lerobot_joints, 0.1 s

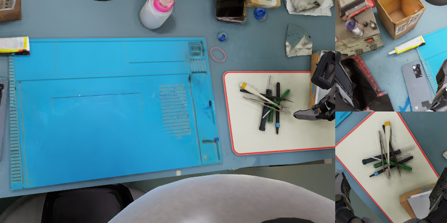R joints -117 -34 121 -111 -29 -53 62, 301 -390 134, 27 40 -88, 83 -56 0, 121. L joints 109 -79 -122 -134 51 -30 -61, 356 336 219, 78 -24 -58, -29 -96 -1, 121. Camera 141 191 852, 15 -33 -93, -6 -94 33
{"right_j1.pos": -117.3, "right_j2.pos": -33.5, "right_j3.pos": 120.9, "right_j4.pos": -111.4, "right_j5.pos": -29.1, "right_j6.pos": -52.8, "right_j7.pos": 62.2, "right_grip.pos": 100, "left_j1.pos": 108.7, "left_j2.pos": -79.4, "left_j3.pos": -121.6, "left_j4.pos": -133.6, "left_j5.pos": 51.1, "left_j6.pos": -30.0, "left_j7.pos": -60.7, "left_grip.pos": 100}

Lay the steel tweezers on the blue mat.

{"right_j1.pos": -119.7, "right_j2.pos": -32.3, "right_j3.pos": 120.9, "right_j4.pos": -111.3, "right_j5.pos": -31.3, "right_j6.pos": -52.9, "right_j7.pos": 58.6, "right_grip.pos": 100, "left_j1.pos": 108.7, "left_j2.pos": -79.4, "left_j3.pos": -121.6, "left_j4.pos": -133.6, "left_j5.pos": 51.1, "left_j6.pos": -30.0, "left_j7.pos": -60.7, "left_grip.pos": 100}
